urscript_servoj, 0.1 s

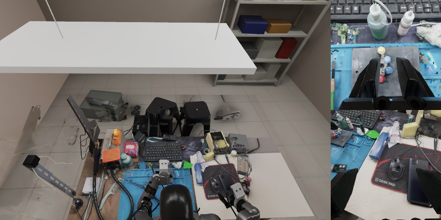R joints 13 -35 -70 -49 14 76 84, 161 -276 187, 75 32 -58, 36 -93 -5, 82. L joints -45 12 -20 -2 -86 60 87, 327 40 56, 59 0 -81, -1 -100 -1, 21. Camera -96 58 1098, 68 -4 -73, -4 -100 1
servoj([0.2323, -0.6170, -1.2232, -0.8565, 0.2390, 1.3313, 1.4653]) # right
rq_move(0) # right
servoj([-0.7916, 0.2173, -0.3498, -0.0365, -1.5066, 1.0485, 1.5150]) # left
rq_move(189) # left

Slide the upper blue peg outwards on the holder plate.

servoj([-0.8038, 0.2124, -0.3290, 0.0086, -1.5601, 1.0691, 1.5411]) # left
rq_move(191) # left
